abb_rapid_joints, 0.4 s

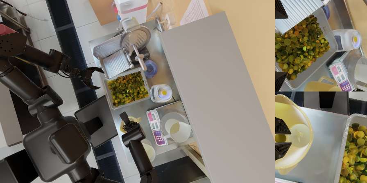R joints 77 -139 -64 -129 -75 64 11, 284 -128 200, -9 7 -99, 100 1 -9, 17. L joints -1 135 -53 -149 72 -21 3, 282 250 316, 48 -48 -73, -70 -71 0, 103. Camera 438 12 1362, 2 5 -100, 87 -49 0
T_ROB_R: MoveAbsJ [77.1,-139.1,-63.7,-128.5,-74.8,64.3,11.4], vmax, fine, tool0;
T_ROB_R: g_MoveTo 16.6;
T_ROB_L: MoveAbsJ [-1.2,134.9,-53.3,-148.7,72.2,-20.6,3.3], vmax, fine, tool0;
T_ROB_L: g_MoveTo 102.7;

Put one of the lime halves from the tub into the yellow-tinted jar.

T_ROB_R: MoveAbsJ [91.3,-143.8,-57.2,-118.2,-65.1,55.7,7.1], vmax, fine, tool0;
T_ROB_R: g_MoveTo 13.5;
T_ROB_L: g_MoveTo 103.0;
